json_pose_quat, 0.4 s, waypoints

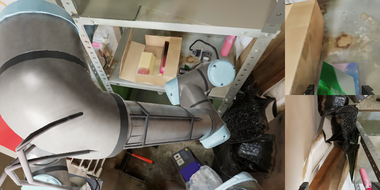R 375 -373 421, 47 0 -88, 1 100 0, 88. L 567 -41 47, 53 23 -82, 8 -97 -23, 71. Camera 66 -5 744, 46 19 -87, 21 -97 -10
{"right": {"position": [0.375, -0.373, 0.421], "rotation": [0.244, 0.006, 0.970, -0.001], "gripper": 0.088}, "left": {"position": [0.567, -0.041, 0.047], "rotation": [0.120, -0.953, -0.007, -0.278], "gripper": 0.071}}

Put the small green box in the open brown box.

{"left": {"position": [0.568, -0.039, 0.042], "rotation": [0.117, -0.954, -0.005, -0.276], "gripper": 0.070}}
